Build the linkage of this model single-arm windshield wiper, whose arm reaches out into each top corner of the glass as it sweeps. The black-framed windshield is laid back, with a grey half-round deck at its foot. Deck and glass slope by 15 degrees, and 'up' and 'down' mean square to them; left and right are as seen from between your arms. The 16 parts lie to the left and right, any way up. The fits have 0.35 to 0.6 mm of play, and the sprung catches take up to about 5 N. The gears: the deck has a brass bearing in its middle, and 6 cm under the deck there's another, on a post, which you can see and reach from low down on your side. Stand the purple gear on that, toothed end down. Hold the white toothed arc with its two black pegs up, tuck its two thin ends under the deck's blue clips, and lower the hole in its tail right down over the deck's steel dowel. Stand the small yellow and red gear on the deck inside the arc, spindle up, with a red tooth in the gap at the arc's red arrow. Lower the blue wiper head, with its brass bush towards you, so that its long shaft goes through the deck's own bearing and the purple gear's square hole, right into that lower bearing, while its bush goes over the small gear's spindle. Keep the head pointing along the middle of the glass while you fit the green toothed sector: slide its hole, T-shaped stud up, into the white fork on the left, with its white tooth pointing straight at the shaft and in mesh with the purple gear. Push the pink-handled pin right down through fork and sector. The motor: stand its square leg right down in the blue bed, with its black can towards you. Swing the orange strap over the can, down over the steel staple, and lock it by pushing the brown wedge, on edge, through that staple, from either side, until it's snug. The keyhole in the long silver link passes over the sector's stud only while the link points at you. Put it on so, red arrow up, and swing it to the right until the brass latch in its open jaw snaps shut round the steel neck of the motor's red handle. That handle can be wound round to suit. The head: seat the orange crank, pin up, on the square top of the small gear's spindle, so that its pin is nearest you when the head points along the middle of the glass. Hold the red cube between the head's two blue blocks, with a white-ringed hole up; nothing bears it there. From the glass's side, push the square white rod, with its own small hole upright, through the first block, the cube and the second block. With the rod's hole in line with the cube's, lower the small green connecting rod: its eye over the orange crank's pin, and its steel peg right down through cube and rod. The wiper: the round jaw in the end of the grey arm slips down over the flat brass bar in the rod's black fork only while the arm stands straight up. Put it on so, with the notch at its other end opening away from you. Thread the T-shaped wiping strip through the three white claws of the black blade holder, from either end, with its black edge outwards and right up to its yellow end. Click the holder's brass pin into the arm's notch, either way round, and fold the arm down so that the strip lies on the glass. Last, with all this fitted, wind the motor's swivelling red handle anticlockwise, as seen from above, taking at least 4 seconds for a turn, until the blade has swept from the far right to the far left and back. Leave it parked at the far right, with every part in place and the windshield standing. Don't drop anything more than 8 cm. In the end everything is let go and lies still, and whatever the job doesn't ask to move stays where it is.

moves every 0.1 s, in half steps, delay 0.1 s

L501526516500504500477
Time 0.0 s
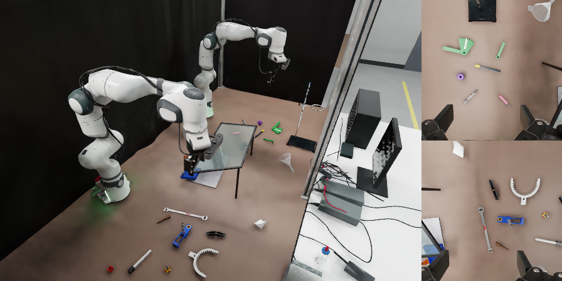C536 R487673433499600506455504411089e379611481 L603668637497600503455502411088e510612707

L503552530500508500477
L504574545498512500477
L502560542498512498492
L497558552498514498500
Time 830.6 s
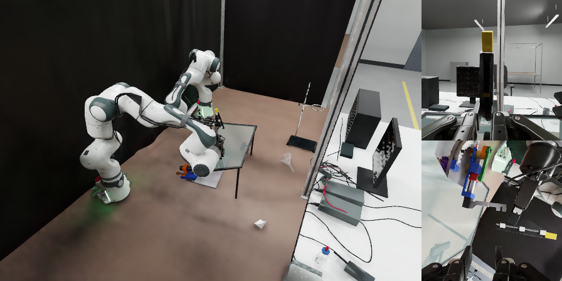C536 R515693515527523593460414533034e397618479 L514690547594490468467499405016e490634661

L498506498
L498506498
L498506498
L498504498
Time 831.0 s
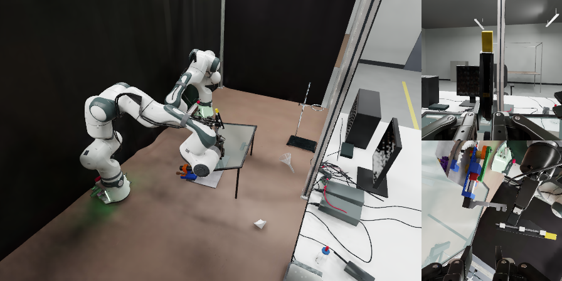C536 R515693515527523593460414533034e397618479 L514690547594491468467499405016e490634661

hold
hold
hold
hold
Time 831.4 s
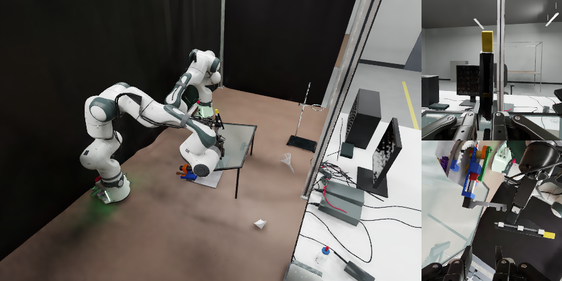C536 R515693515527523593460414533034e397618479 L514691547594491468467499405016e490634661

hold
L500500496
L499502494
L501506494
L501508492
L501510492
L503510492
L503510492
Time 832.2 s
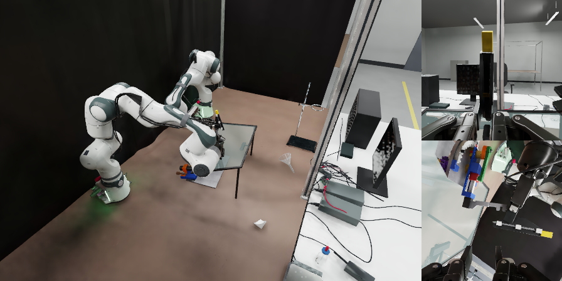C536 R515693515527523593460414533034e397618479 L514692547594492468467500405016e490635660

L505508492
L505506492
L505506492494500497490
L507506493494500497490
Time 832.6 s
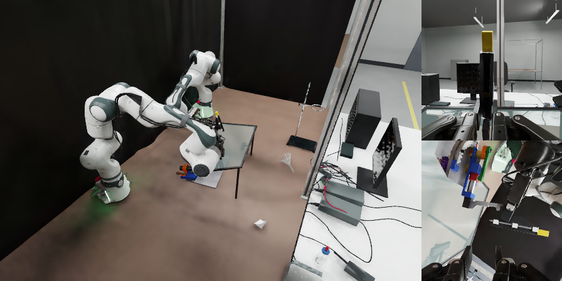C536 R515693515527523593460414533034e397618479 L514694547594492468468500405016e490636659

L507508493494502495490
L507504493494502495490
L507500493494502495490
L505496492492502497490
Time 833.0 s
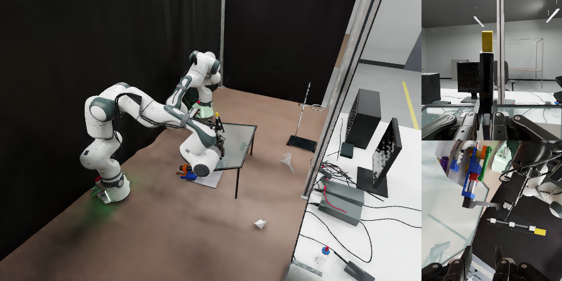C536 R515693515527523593460414533034e397618479 L514696547594493468468501405016e491637659

L505494490492502497490
L505492490492502497490
L505494492492502497490
L503496492494502497490
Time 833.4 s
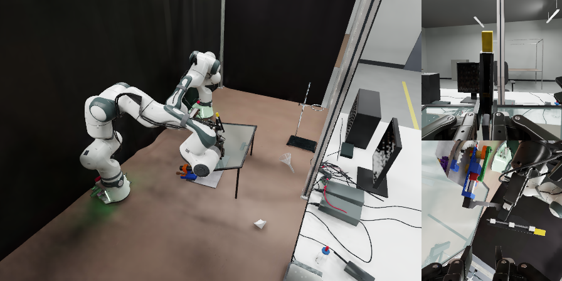C536 R515693515527523593460414533034e397618479 L515696546594492468468500405016e491637658

L500498496
L500500496
L498500498
hold
